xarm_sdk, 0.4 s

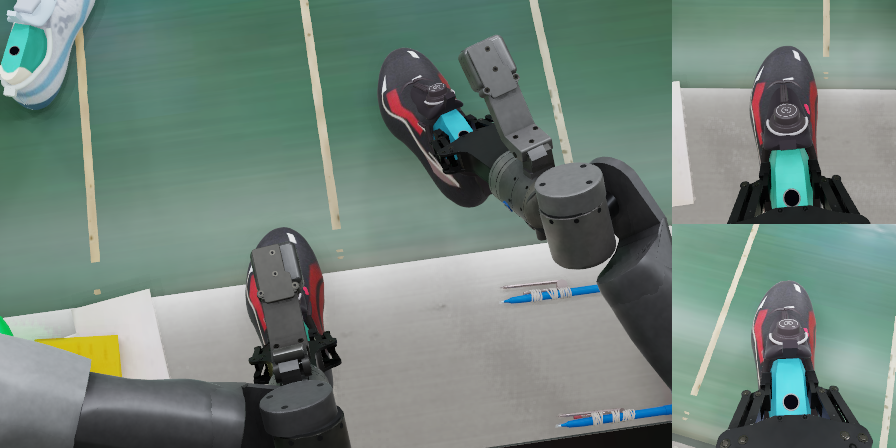R 514 -150 127, 63 21 -75, 32 -95 1, 32. L 299 62 126, 43 3 -90, 8 -100 1, 36. Camera 183 31 1032, 26 -3 -97, -13 -99 0
right.set_servo_cartesian([513.9, -150.4, 126.6, 179.5, -41.8, 18.7])
right.set_gripper_position(374)
left.set_servo_cartesian([298.8, 61.9, 126.5, 179.4, -25.3, 5.0])
left.set_gripper_position(424)

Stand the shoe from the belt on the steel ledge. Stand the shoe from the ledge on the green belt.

right.set_servo_cartesian([536.2, -151.0, 95.5, 179.6, -41.8, 6.4])
right.set_gripper_position(0)
left.set_servo_cartesian([277.9, 57.4, 97.4, 179.9, -28.3, 4.1])
left.set_gripper_position(0)
